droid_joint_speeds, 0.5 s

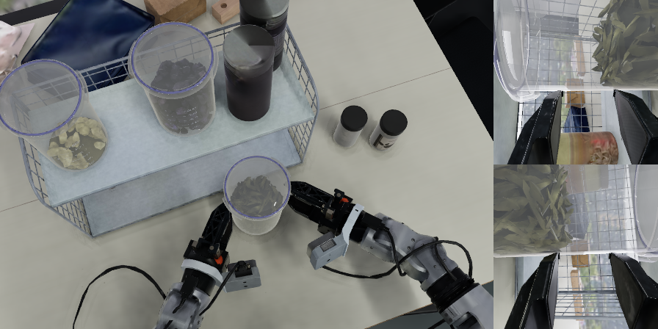R joints -9 -56 14 -3 -31 -26 0, 316 -131 104, 75 65 -14, 21 -3 98, 37. L joints -42 42 -67 -21 33 32 3, 317 -24 104, 77 -62 -14, -19 -1 -98, 36. Camera 128 7 846, 32 -11 -94, -32 -95 0

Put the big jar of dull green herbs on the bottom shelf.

[0.01, 0.00, -0.01, -0.02, 0.00, 0.02, 0.01, 0.55, 0.00, 0.01, 0.00, 0.01, -0.01, -0.01, 0.02, 0.54]
